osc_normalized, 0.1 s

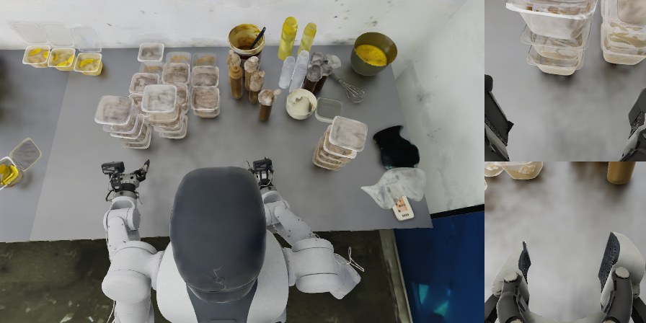R 400 -113 92, 93 25 -26, 22 -96 -14, 76. L 387 383 153, 96 10 -27, 10 -99 0, 120. Camera 45 -46 1114, 33 -1 -94, -2 -100 0

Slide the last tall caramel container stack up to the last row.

[-0.060, -0.172, -0.017, 0.007, -0.010, -0.012, -0.24, 0.000, 0.000, 0.000, 0.000, 0.000, 0.000, -0.99]
